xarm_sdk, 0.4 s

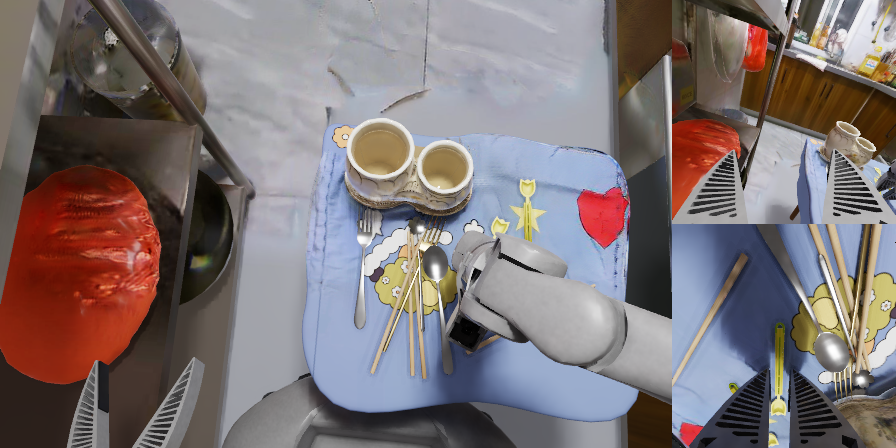R 523 -145 17, 25 -10 -96, 38 92 1, 24. L 333 257 230, 92 -1 -38, 11 -95 30, 119. Camera 374 3 857, 22 9 -97, 9 -99 -7
right.set_servo_cartesian([522.6, -144.7, 17.1, 179.6, 15.4, 157.4])
right.set_gripper_position(169)
left.set_servo_cartesian([332.6, 257.3, 230.0, 141.9, -61.0, 41.2])
left.set_gripper_position(844)

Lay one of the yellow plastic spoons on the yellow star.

right.set_servo_cartesian([522.5, -144.5, 16.7, 180.0, 15.5, 157.6])
right.set_gripper_position(0)
